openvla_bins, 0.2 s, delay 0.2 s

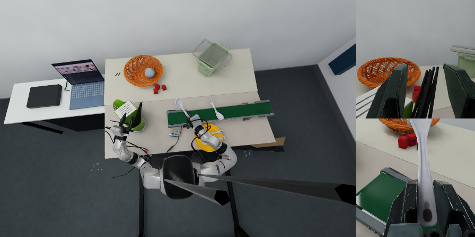R 61 -16 881, -52 -67 53, 83 -55 12, 15. L -265 -14 774, 27 -96 9, 95 25 -17, 35. Camera 987, -1 -30 -95

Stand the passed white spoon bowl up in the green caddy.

106 125 124 144 121 122 0 133 124 125 128 134 143 112
